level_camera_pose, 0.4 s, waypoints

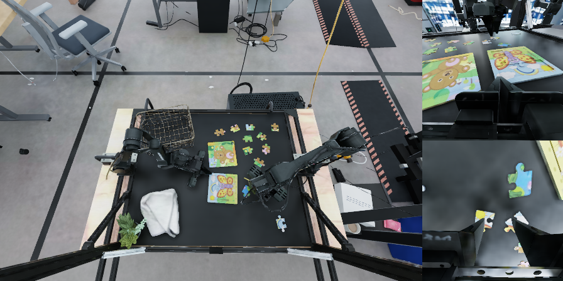R 254 872 157, 0 100 0, -72 0 70, 51. L -12 896 223, 90 36 -25, -27 1 -96, 0. Camera 910, 0 91 42, 100 0 0
R564718289500600500428500570051 L497724306590536475473501404000

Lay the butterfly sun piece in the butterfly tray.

R574722287500600499440500580052 L497725306589537475473501404000
